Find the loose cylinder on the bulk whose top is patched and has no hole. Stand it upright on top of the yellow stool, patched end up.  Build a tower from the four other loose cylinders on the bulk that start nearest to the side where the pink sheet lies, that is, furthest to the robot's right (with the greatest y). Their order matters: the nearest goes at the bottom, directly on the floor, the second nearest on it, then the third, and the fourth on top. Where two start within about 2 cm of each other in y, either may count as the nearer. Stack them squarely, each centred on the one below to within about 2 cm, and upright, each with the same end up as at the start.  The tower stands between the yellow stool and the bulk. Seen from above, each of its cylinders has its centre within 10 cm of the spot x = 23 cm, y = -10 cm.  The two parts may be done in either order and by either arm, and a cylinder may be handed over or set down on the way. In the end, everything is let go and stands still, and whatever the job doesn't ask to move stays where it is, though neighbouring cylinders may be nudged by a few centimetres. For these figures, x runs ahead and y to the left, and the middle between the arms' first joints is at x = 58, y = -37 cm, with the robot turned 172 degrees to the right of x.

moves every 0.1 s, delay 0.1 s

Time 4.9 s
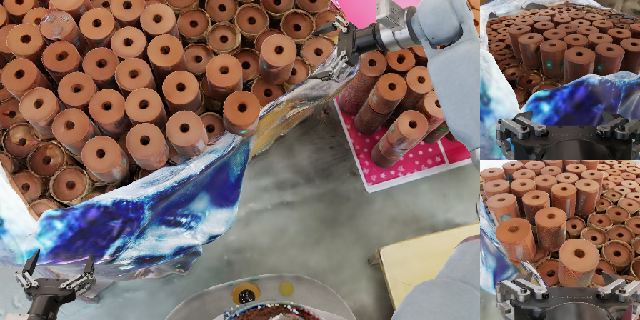C575 R539770381428569508511500599104e616721287 L413771278502559581600501496104e458732140

R493503514500497500500e488489520
R498504512500498499500
R498503510499498500500
R498502508499498500500
R499502507
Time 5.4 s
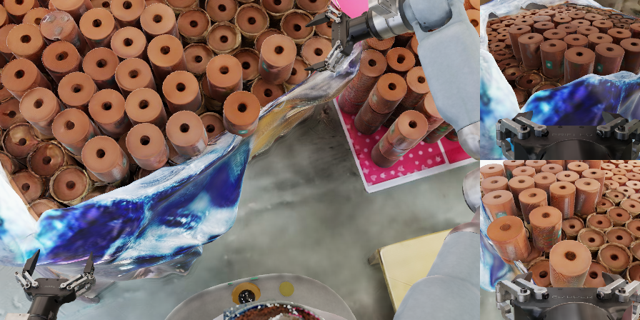C575 R536772386428569504505500600104e610718295 L413771278502559581600501496104e458732140

R499501506500499499500e497490508
R498502505e497488509
R500502506500498499500
R501502505
R500500503
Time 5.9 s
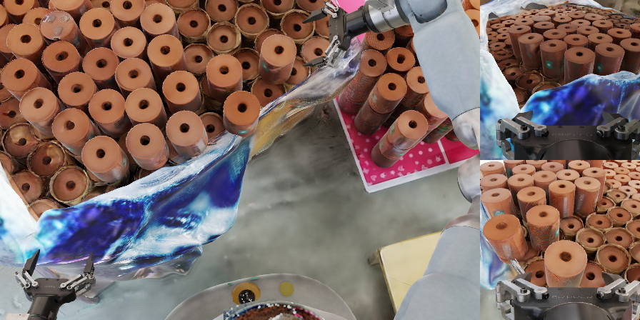C575 R535773389428569502503500600104e607714299 L413771278502559581600501496104e458732140

hold
hold
hold
R490510499
R481519498
R483518496
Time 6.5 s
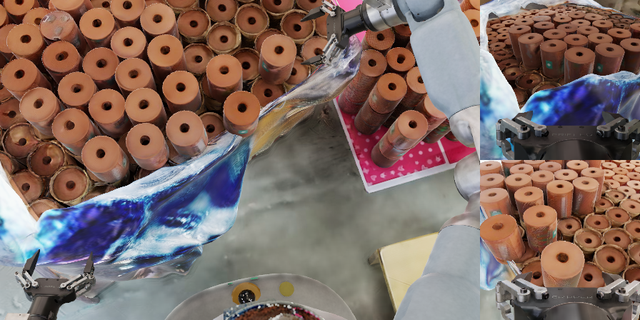C575 R533775390428569502503500600104e605715300 L413771278502559581600501496104e458732140

R487515497
R488513501
R486515499
R489513499e497499502
R492510500e499498502
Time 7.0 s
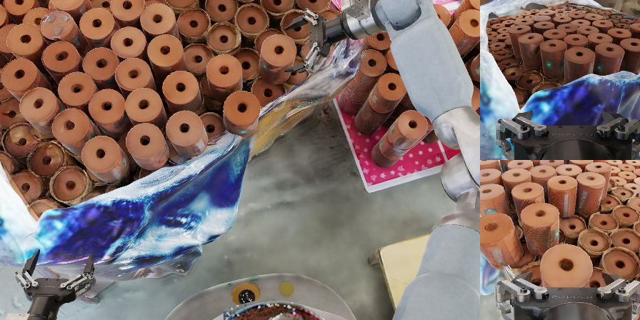C575 R525782389428569502503501600104e601718301 L413771278502559581600501496104e458732140

R496508500
R495505501
R495505500
R496506500
R496506500
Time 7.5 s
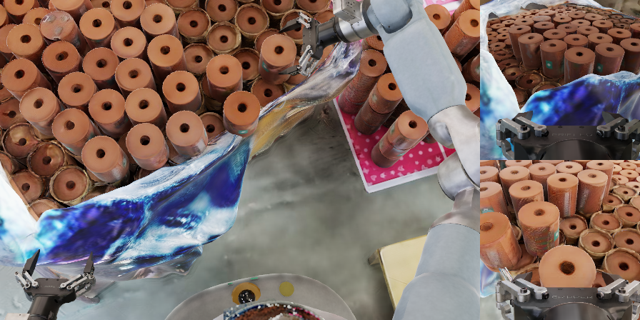C575 R522784389428569502503500600104e600718302 L413771278502559581600501496104e458732140

R496506499
R497505499
R499504499
R499503499e502497500
R500503499e503496500
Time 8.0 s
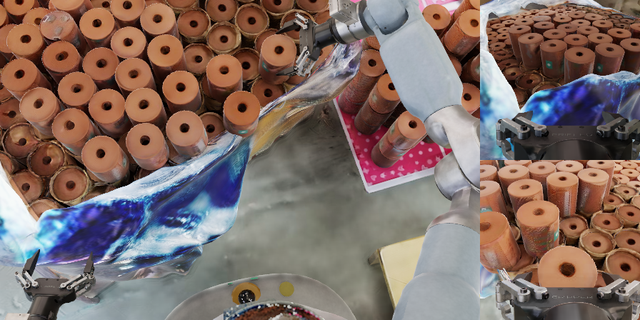C575 R521786389428569501503501600104e599718302 L413771278502559581600501496104e458732140

R502501501
R501499502
hold
hold
hold
R500500500501500500460
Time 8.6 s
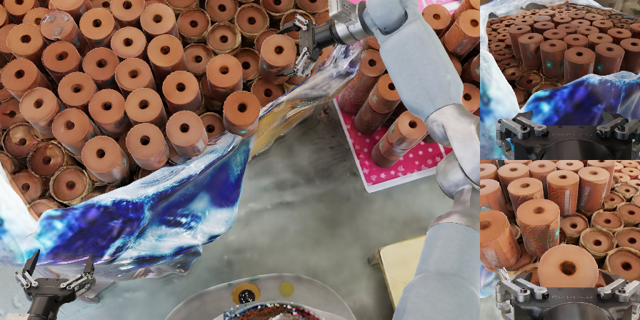C575 R521787389428570501503501600104e599717302 L413771278502559581600501496104e458732140

R500500500501500500460
R500500499500500500460
R501501499500500500460
R501501499500500500460
R501502499499500500460
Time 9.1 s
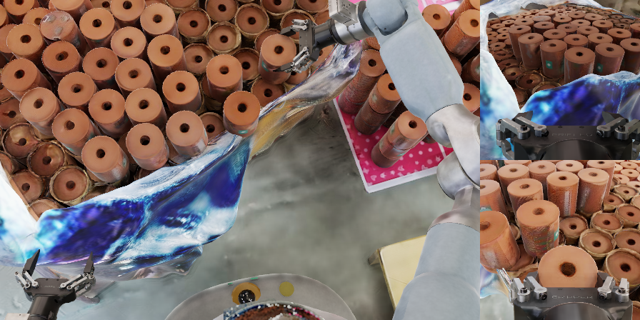C575 R521786389428570502503500600079e600717302 L413771278502559581600501496104e458732140

R501483499
R501464499
R499446503
R495439504502500502490
R495461502
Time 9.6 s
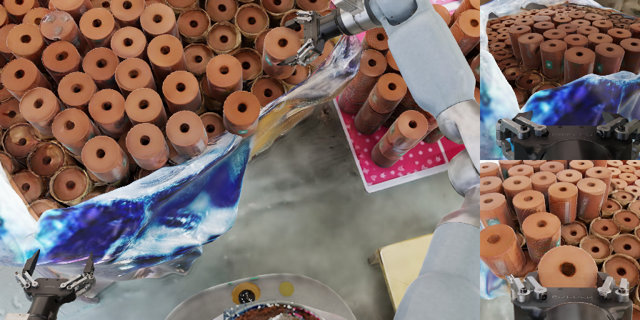C575 R522774389429570501503502600079e603713302 L413771278502559581600501496104e458732140

R496484501
R498497500
R498498500
R498497500
R498497500
R498497500
R498497500
R498497500
R498497500
R499498500
hold
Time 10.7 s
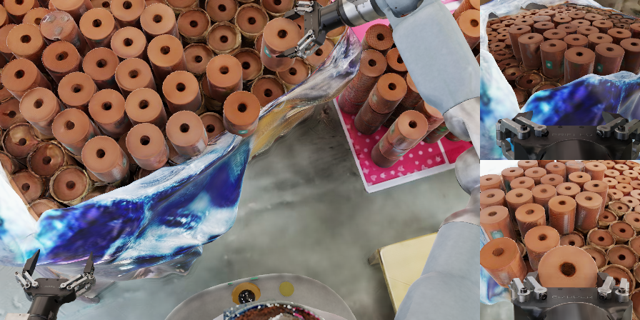C575 R521767389428570502503501600079e606711301 L413771278502559581600501496104e458732140

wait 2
R507499488501501500490
R515499476501503500490
R520501469500505499490
R516501467500506500490
R513499467500506500490
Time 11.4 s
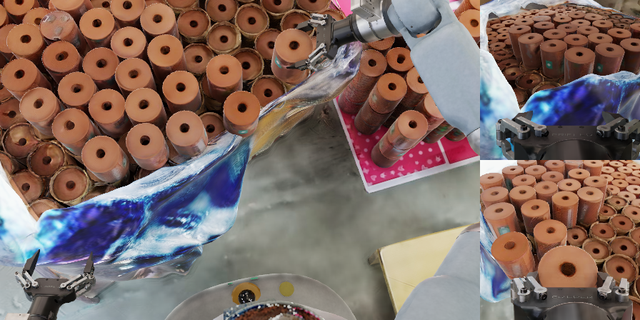C575 R528767381429570507510500599079e617711292 L413771278502559581600501496104e458732140

R515501467500507500490
R516500467501508500490
R517503467500507499490
R515505467500507500490
R515508468500508500490
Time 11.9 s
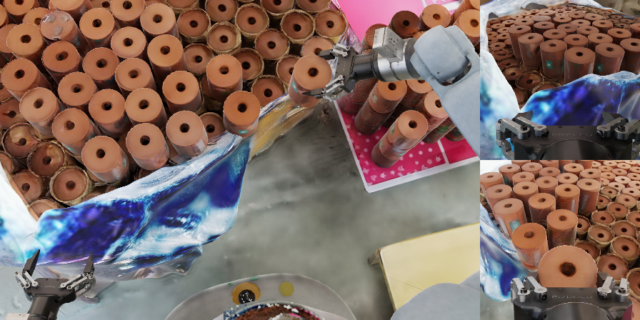C575 R538767366430569518526500597079e634707273 L413771278502559581600501496104e458732140

R516510467500507499490
R514512469500507500490
R515516470500508500490
R515519470499508499490
R513522471499507499490
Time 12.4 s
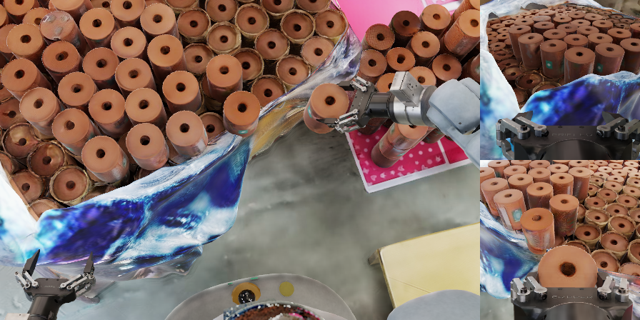C575 R547772352434569530541500591079e644693258 L413771278502559581600501496104e458732140

R512526472500508499490
R512527473499508500490
R511529474499507500490
R511531479499508499490
R510531479499508500490
